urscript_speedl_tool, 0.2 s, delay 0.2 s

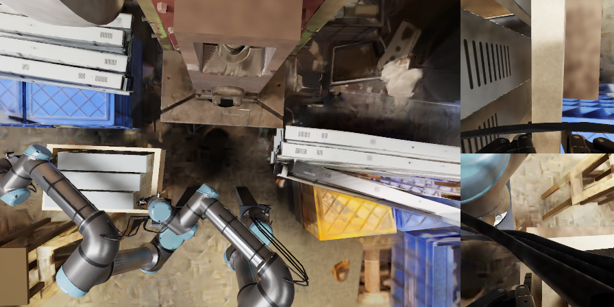R -291 1233 -269, -30 95 -7, -95 -29 10, 36. L -729 1235 -74, 26 96 13, -96 25 10, 34. Camera 1539, 5 100 -5, 100 -5 0

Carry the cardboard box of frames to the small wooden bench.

speedl(in_tool([0.017, 0.035, 0.046, 0.00, 0.00, 0.00]), a=5) # right
rq_move(254) # right
speedl(in_tool([0.014, 0.051, 0.018, 0.02, 0.01, 0.02]), a=5) # left
rq_move(255) # left
